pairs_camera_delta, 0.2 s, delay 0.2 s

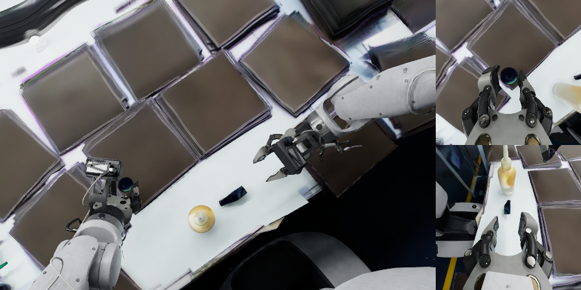R 101 57 865, -73 60 33, -57 -80 18, 44. L -209 92 874, 5 -46 89, 100 8 -1, 36. Camera 963, 0 -21 -98

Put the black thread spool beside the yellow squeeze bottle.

R: position x=+0 y=+0 z=+0 rotation rx=+0.1 ry=+0.0 rz=+0.0 grip=+1 | L: position x=+35 y=+46 z=-10 rotation rx=+0.0 ry=+0.2 rz=+0.1 grip=-36
